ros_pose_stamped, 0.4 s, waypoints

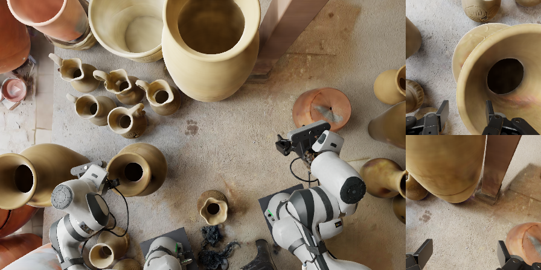R 352 -355 592, 49 0 -87, 0 -100 0, 89. L 395 353 437, -5 -7 -100, -7 -100 7, 55. Camera 410 -59 1612, 4 0 -100, -35 -94 -1
right_pose: {position: {x: 0.3521, y: -0.3551, z: 0.5917}, orientation: {x: -0.967, y: 0.000, z: -0.256, w: 0.003}}
right_gripper: {position: 0.0889}
left_pose: {position: {x: 0.3948, y: 0.3531, z: 0.4368}, orientation: {x: 0.999, y: -0.033, z: -0.023, w: 0.034}}
left_gripper: {position: 0.0552}

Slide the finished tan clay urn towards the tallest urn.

left_pose: {position: {x: 0.4016, y: 0.3539, z: 0.4373}, orientation: {x: 0.999, y: -0.037, z: -0.014, w: 0.031}}
left_gripper: {position: 0.0553}
